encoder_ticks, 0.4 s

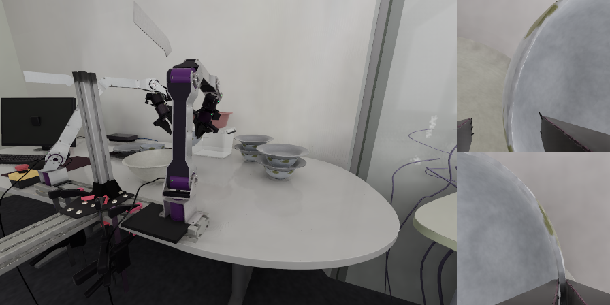R joints 11 100 88 -64 -25 31, 347 -148 194, 11 46 -88, -24 -85 -47, 4. L joints -29 122 121 -75 26 -31, 365 -1 207, -1 -49 -87, -1 -87 49, 35. Camera -372 -583 348, 90 36 -27, 37 -93 0
2171,3185,3053,1319,1761,2396,4,1714,3441,3428,1195,2341,1695,35

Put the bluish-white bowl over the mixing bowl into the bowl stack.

2171,3185,3053,1319,1761,2396,0,1703,3441,3393,1238,2338,1681,36
